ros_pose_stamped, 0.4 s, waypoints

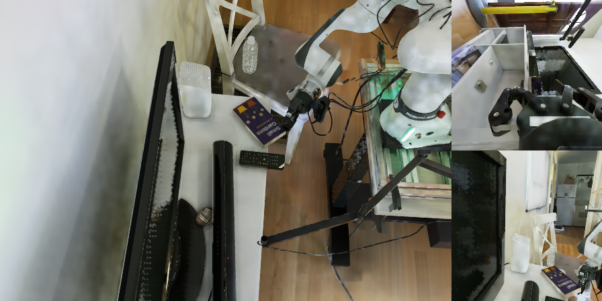R 354 -52 21, 51 86 2, 1 -3 100, 79. Camera 520 712 1296, 3 -46 -89, -100 -7 1
pose: {position: {x: 0.3543, y: -0.0517, z: 0.0208}, orientation: {x: 0.191, y: 0.673, z: 0.691, w: 0.181}}
gripper: {position: 0.0788}

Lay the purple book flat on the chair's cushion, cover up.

pose: {position: {x: 0.3639, y: -0.0476, z: 0.0172}, orientation: {x: 0.196, y: 0.680, z: 0.680, w: 0.191}}
gripper: {position: 0.0346}
